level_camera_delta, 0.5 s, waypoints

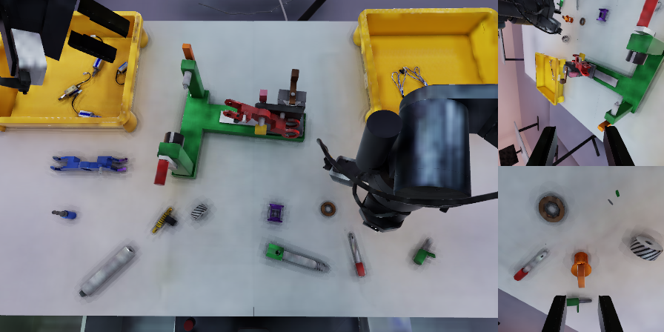R 250 513 76, 22 97 -13, 54 -1 84, 28. L -181 305 269, 76 65 -4, -65 75 -11, 43. Camera 602, 0 96 29, 100 0 0

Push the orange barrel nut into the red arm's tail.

R509540494499498500501 L500500500500500500501
